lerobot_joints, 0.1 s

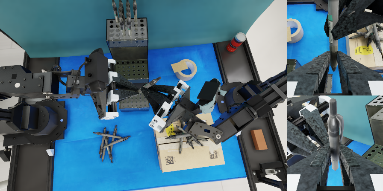R joints 26 -3 15 -99 70 125, -8 -5 381, 67 75 3, 70 -61 -36, 8. L joints -1 -19 18 1 29 0, -5 28 360, 0 -87 -49, -100 1 -1, 7. Camera -146 18 779, 29 -3 -96, -11 -99 0
{"right_j1.pos": 26.4, "right_j2.pos": -2.5, "right_j3.pos": 14.8, "right_j4.pos": -98.5, "right_j5.pos": 69.9, "right_j6.pos": 125.3, "right_grip.pos": 15, "left_j1.pos": -1.1, "left_j2.pos": -18.8, "left_j3.pos": 18.3, "left_j4.pos": 0.7, "left_j5.pos": 29.4, "left_j6.pos": -0.4, "left_grip.pos": 13}

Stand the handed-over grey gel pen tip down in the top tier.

{"right_j1.pos": 26.5, "right_j2.pos": -2.6, "right_j3.pos": 14.7, "right_j4.pos": -98.2, "right_j5.pos": 69.7, "right_j6.pos": 124.8, "right_grip.pos": 0, "left_j1.pos": -0.9, "left_j2.pos": -18.8, "left_j3.pos": 18.3, "left_j4.pos": -0.2, "left_j5.pos": 29.4, "left_j6.pos": 0.0, "left_grip.pos": 41}
